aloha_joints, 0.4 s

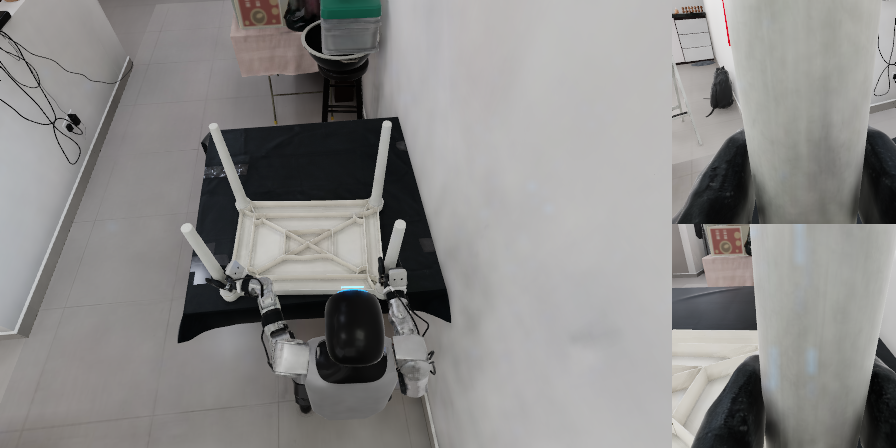R joints 4 -10 4 -55 11 41 -11, 294 -140 203, 100 3 -3, 3 -100 1, 36. L joints -27 11 24 13 -5 9 56, 305 404 156, 32 95 1, 95 -32 -2, 38. Camera -186 40 1159, 55 -2 -84, -5 -100 -1
[-0.478, 0.195, 0.419, 0.228, -0.083, 0.153, 0.978, 0.49, 0.064, -0.174, 0.067, -0.958, 0.186, 0.722, -0.189, 0.46]

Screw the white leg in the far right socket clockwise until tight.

[-0.180, 0.327, 0.410, -0.001, -0.313, 0.167, 0.465, 0.00, 0.064, -0.174, 0.067, -0.958, 0.186, 0.723, -0.189, 0.00]
